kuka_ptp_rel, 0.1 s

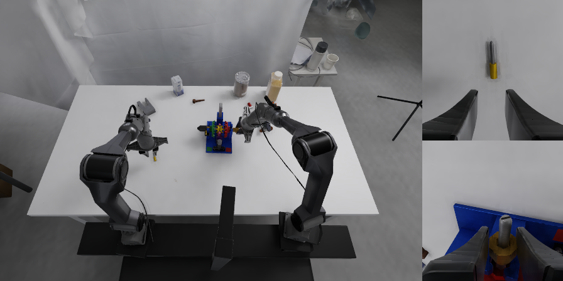R joints 33 114 -76 23 40 92, 409 -113 71, 25 32 -91, -97 3 -25, 26. L joints -5 95 -59 -2 57 -16, 292 270 74, 1 -1 -100, 22 -98 1, 23. Camera -173 38 927, 52 -2 -85, -1 -100 2

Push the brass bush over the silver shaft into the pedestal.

R: PTP_REL {A1 0.26, A2 0.10, A3 -0.08, A4 -0.20, A5 -0.03, A6 0.41}
R: GRIP(0.0)
L: GRIP(21.7)
